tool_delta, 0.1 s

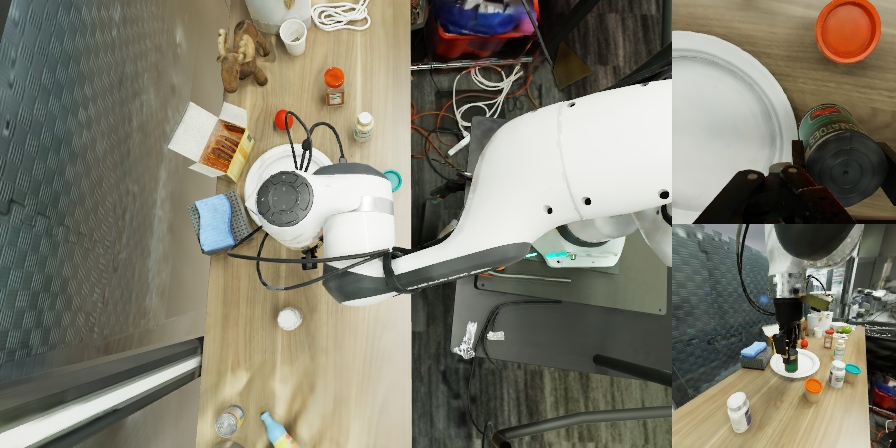R -58 810 115, 3 100 1, 13 1 -99, 43. Camera 932, -1 99 17, 100 1 0

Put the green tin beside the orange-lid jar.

R520544503499497493460
